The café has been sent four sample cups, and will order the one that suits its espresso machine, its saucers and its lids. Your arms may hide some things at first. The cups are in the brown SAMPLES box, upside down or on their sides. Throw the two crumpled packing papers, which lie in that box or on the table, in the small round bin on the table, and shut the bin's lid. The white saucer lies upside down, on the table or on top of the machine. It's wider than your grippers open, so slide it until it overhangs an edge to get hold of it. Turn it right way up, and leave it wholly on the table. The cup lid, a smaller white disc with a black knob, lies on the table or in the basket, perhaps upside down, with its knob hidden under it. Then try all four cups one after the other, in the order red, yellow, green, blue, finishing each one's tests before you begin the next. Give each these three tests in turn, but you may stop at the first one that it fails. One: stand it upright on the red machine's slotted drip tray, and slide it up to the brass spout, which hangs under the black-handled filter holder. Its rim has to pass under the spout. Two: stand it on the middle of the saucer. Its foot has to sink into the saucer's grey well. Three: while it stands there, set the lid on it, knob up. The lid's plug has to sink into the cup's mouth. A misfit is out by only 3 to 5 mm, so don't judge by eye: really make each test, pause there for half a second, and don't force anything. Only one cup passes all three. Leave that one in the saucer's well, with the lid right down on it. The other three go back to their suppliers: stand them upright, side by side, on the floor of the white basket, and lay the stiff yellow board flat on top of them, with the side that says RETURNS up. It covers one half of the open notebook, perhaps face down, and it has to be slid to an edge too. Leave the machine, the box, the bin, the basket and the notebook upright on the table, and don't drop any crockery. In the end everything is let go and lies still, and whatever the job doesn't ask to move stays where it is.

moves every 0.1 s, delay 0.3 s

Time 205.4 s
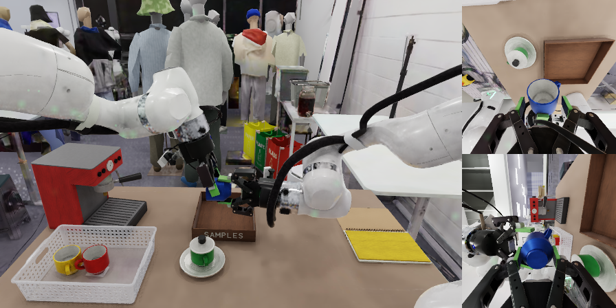C524 R492609430402500519500600500067e625541354 L494610431535594499501500600080e408527331

L503505501501500499460
L502502501501500499460
L501500500500500499460
L500499500500500500460
L500500500500500500460
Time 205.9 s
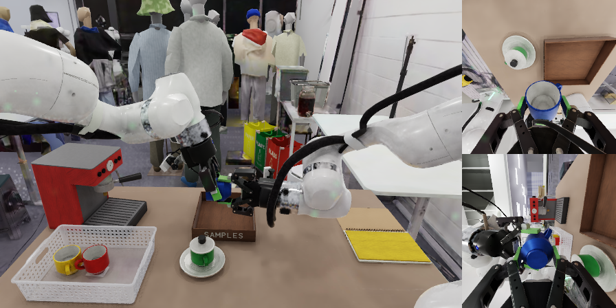C524 R492609430402500518500600500067e625541354 L495613431536593500501500600072e409527332

L500500500500500500460
L500500500500500500460
hold
hold
hold
